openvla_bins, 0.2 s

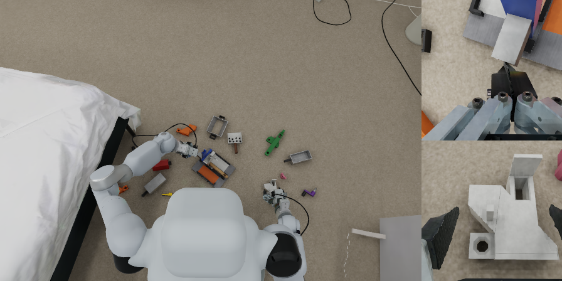R 348 276 1451, -6 -42 91, 100 -8 3, 86. L -80 76 1487, 49 23 84, -31 95 -7, 0. Camera 1495, 0 -34 -94

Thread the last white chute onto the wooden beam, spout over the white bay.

128 127 133 128 128 128 217 128 128 128 128 128 128 1
